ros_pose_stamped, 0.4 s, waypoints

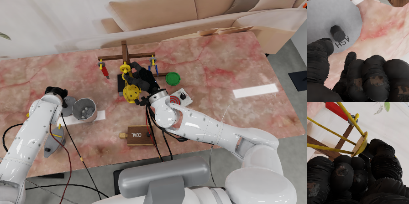R 505 9 288, 32 91 25, -94 33 3, 15, tips 17 -130 196, 11 -161 194, 8 -122 130, 21 -121 123, 31 -118 111. L 535 370 68, -1 1 -100, 96 27 0, 36, tips -12 118 190, -11 169 193, -1 122 125, 9 123 120, 18 125 100. Camera 78 -32 914, 40 -7 -91, -17 -99 0
right_pose: {position: {x: 0.5051, y: 0.0094, z: 0.2879}, orientation: {x: -0.346, y: 0.506, z: 0.466, w: 0.639}}
right_gripper: {position: 0.0148}
right_thumb: {thumb_x: 0.0167, thumb_y: -0.1303, thumb_z: 0.1961}
right_index: {index_x: 0.0109, index_y: -0.1606, index_z: 0.1943}
right_middle: {middle_x: 0.0083, middle_y: -0.1219, middle_z: 0.1296}
right_ring: {ring_x: 0.0212, ring_y: -0.1206, ring_z: 0.1233}
right_little: {little_x: 0.0314, little_y: -0.1181, little_z: 0.1112}
left_pose: {position: {x: 0.5346, y: 0.3696, z: 0.0680}, orientation: {x: -0.605, y: -0.797, z: -0.001, w: 0.005}}
left_gripper: {position: 0.0361}
left_thumb: {thumb_x: -0.0118, thumb_y: 0.1178, thumb_z: 0.1903}
left_index: {index_x: -0.0110, index_y: 0.1694, index_z: 0.1928}
left_middle: {middle_x: -0.0009, middle_y: 0.1218, middle_z: 0.1254}
left_ring: {ring_x: 0.0087, ring_y: 0.1230, ring_z: 0.1198}
left_little: {little_x: 0.0177, little_y: 0.1249, little_z: 0.1004}

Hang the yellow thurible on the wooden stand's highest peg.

right_pose: {position: {x: 0.5138, y: 0.0087, z: 0.2822}, orientation: {x: -0.345, y: 0.506, z: 0.466, w: 0.639}}
right_gripper: {position: 0.0000}
right_thumb: {thumb_x: 0.0166, thumb_y: -0.1303, thumb_z: 0.1961}
right_index: {index_x: 0.0108, index_y: -0.1607, index_z: 0.1944}
right_little: {little_x: 0.0315, little_y: -0.1180, little_z: 0.1114}
left_pose: {position: {x: 0.5346, y: 0.3695, z: 0.0680}, orientation: {x: -0.605, y: -0.796, z: -0.002, w: 0.005}}
left_gripper: {position: 0.0379}
left_thumb: {thumb_x: -0.0115, thumb_y: 0.1178, thumb_z: 0.1903}
left_index: {index_x: -0.0109, index_y: 0.1692, index_z: 0.1928}
left_ring: {ring_x: 0.0088, ring_y: 0.1230, ring_z: 0.1199}
left_little: {little_x: 0.0177, little_y: 0.1248, little_z: 0.1005}
